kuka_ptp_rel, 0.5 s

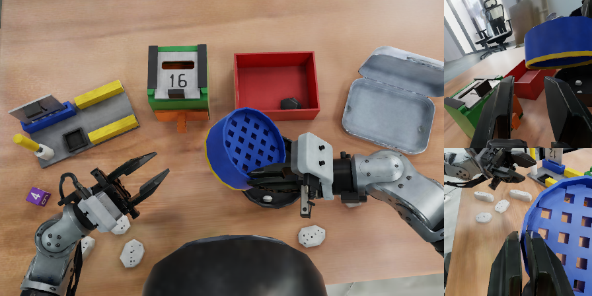R joints -25 -64 15 -31 59 26 47, 203 -35 157, 7 95 -32, 97 -14 -21, 5. L joints 5 51 -8 -9 -32 -38 -40, 231 107 141, 53 -84 10, -77 -52 -37, 25. Camera 113 16 689, 25 -1 -97, -4 -100 0

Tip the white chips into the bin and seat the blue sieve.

R: PTP_REL {A1 4.16, A2 1.95, A3 -1.32, A4 0.09, A5 2.34, A6 -1.95, A7 -1.75}
R: GRIP(0.0)
L: PTP_REL {A1 -8.07, A2 -4.01, A3 -3.90, A4 2.23, A5 4.93, A6 3.48, A7 2.01}
L: GRIP(24.2)
